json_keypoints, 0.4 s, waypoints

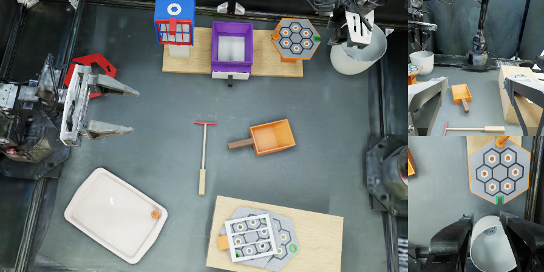R 276 -231 183, 4 28 -96, 100 4 6, 30. L 9 177 272, 2 -100 -3, -100 -2 6, 65. Camera -225 24 916, 29 2 -96, 10 -99 1
{"right": {"points": [270.6, -263.9, 298.6, 250.6, -231.8, 181.9, 300.6, -229.6, 184.7]}, "left": {"points": [6.4, 297.3, 275.9, -33.9, 176.5, 274.6, 51.1, 178.2, 269.1]}}

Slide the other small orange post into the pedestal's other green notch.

{"right": {"points": [233.3, -329.4, 282.6, 224.0, -329.8, 160.3, 273.9, -329.4, 166.9]}, "left": {"points": [6.4, 297.2, 275.7, -33.9, 176.4, 274.5, 51.1, 178.2, 269.0]}}
